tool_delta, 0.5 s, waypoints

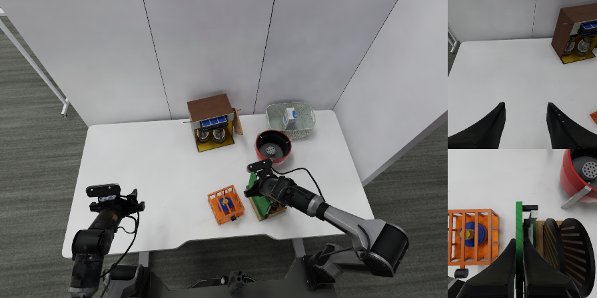R 122 862 367, -20 86 47, 92 0 38, 6. L -288 751 290, 0 63 78, 100 -2 1, 44. Camera 1035, 0 86 51, 100 0 0

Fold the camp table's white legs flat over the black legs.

R490503515500500501494 L500500500500500500507
